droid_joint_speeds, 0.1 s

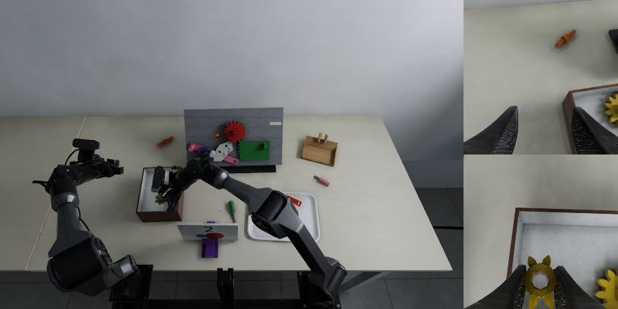R joints 62 134 -114 38 49 -56, 254 227 138, -7 66 -75, 100 7 -3, 26. L joints 31 74 -52 -41 45 62, 321 393 239, 71 -8 -70, -11 -99 0, 47. Camera -168 -41 1030, 56 3 -83, 4 -100 -1

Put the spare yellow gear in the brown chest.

[-0.01, -0.01, 0.08, 0.07, -0.06, -0.10, 1.00, 0.00, 0.00, 0.00, 0.00, 0.00, 0.00, 0.52]
